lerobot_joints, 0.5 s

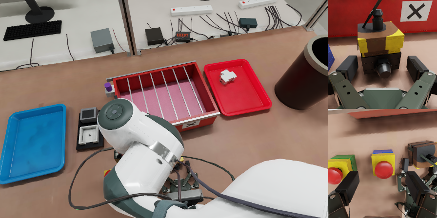R joints -78 -35 133 -102 28 123 48, 308 42 139, 0 -2 -100, -5 -100 2, 82. L joints -90 54 5 -99 88 112 -153, 291 -87 17, 96 -9 -26, -9 -100 0, 83. Camera 143 -7 790, 47 -10 -88, -22 -98 -1
{"right_j1.pos": -78.2, "right_j2.pos": -35.1, "right_j3.pos": 133.3, "right_j4.pos": -101.8, "right_j5.pos": 28.3, "right_j6.pos": 122.7, "right_j7.pos": 47.6, "right_grip.pos": 100, "left_j1.pos": -89.5, "left_j2.pos": 54.1, "left_j3.pos": 5.4, "left_j4.pos": -99.0, "left_j5.pos": 88.4, "left_j6.pos": 111.5, "left_j7.pos": -152.7, "left_grip.pos": 100}

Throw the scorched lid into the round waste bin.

{"right_j1.pos": -72.6, "right_j2.pos": -23.2, "right_j3.pos": 127.6, "right_j4.pos": -120.6, "right_j5.pos": 24.0, "right_j6.pos": 131.9, "right_j7.pos": 35.8, "right_grip.pos": 100, "left_j1.pos": -89.5, "left_j2.pos": 54.1, "left_j3.pos": 5.4, "left_j4.pos": -99.0, "left_j5.pos": 88.4, "left_j6.pos": 111.5, "left_j7.pos": -152.7, "left_grip.pos": 100}
